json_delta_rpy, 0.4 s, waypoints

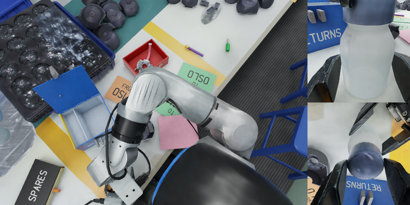R 178 72 103, -1 0 -100, 27 96 0, 42. L 177 78 38, 50 -87 -2, -87 -50 0, 55. Camera 102 10 690, 18 -25 -95, -82 -57 0

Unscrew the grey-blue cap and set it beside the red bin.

{"right": {"position": {"x": 0.7, "y": -1.7, "z": -2.2}, "rotation": {"roll": -0.1, "pitch": 0.1, "yaw": 9.6}, "grip": 0.36}, "left": {"position": {"x": 0.3, "y": 0.2, "z": -0.1}, "rotation": {"roll": 0.0, "pitch": 0.0, "yaw": 0.1}, "grip": 0.48}}
